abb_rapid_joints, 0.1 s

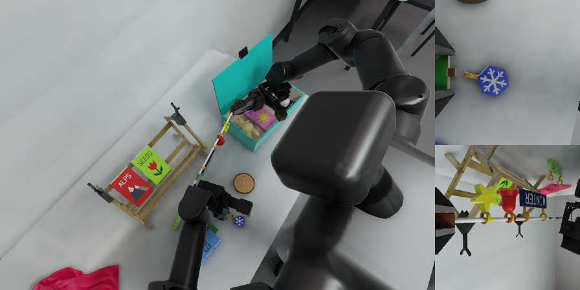R joints 114 -119 -57 -70 43 -28 -70, 392 -277 200, 43 90 0, 0 0 100, 18. L joints -27 30 -72 -97 -43 -15 -81, 210 41 36, -27 -6 -96, -25 97 1, 39. Camera 135 202 989, 26 -35 -90, -81 -58 0
T_ROB_R: MoveAbsJ [113.9,-118.5,-56.6,-69.6,42.8,-27.5,-70.1], vmax, fine, tool0;
T_ROB_R: g_MoveTo 18.1;
T_ROB_L: MoveAbsJ [-26.6,30.2,-72.1,-96.6,-43.4,-15.1,-81.1], vmax, fine, tool0;
T_ROB_L: g_MoveTo 39.2;

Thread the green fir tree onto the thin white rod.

T_ROB_R: g_MoveTo 0.0;
T_ROB_L: MoveAbsJ [-26.0,36.6,-70.0,-110.9,-46.7,-10.2,-85.8], vmax, fine, tool0;
T_ROB_L: g_MoveTo 28.9;
